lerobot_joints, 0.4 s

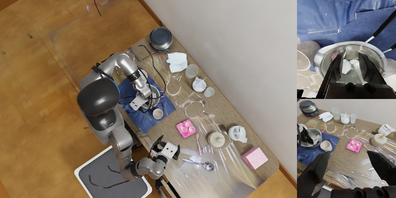R joints 13 -35 -69 -50 13 75 84, 163 -273 205, 75 32 -58, 37 -93 -3, 82. L joints -101 26 -109 -6 -3 4 -55, 199 -13 46, -6 0 -100, -10 100 1, 32. Camera 81 -214 1182, 12 17 -98, 80 -60 0
{"right_j1.pos": 13.0, "right_j2.pos": -35.1, "right_j3.pos": -69.2, "right_j4.pos": -49.5, "right_j5.pos": 13.4, "right_j6.pos": 75.4, "right_j7.pos": 83.7, "right_grip.pos": 100, "left_j1.pos": -100.8, "left_j2.pos": 26.1, "left_j3.pos": -109.0, "left_j4.pos": -6.2, "left_j5.pos": -3.2, "left_j6.pos": 3.9, "left_j7.pos": -55.4, "left_grip.pos": 39}

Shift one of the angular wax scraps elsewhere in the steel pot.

{"right_j1.pos": 13.0, "right_j2.pos": -35.1, "right_j3.pos": -69.2, "right_j4.pos": -49.5, "right_j5.pos": 13.4, "right_j6.pos": 75.4, "right_j7.pos": 83.7, "right_grip.pos": 100, "left_j1.pos": -99.4, "left_j2.pos": 25.3, "left_j3.pos": -109.9, "left_j4.pos": -5.2, "left_j5.pos": -2.0, "left_j6.pos": 4.2, "left_j7.pos": -54.3, "left_grip.pos": 54}
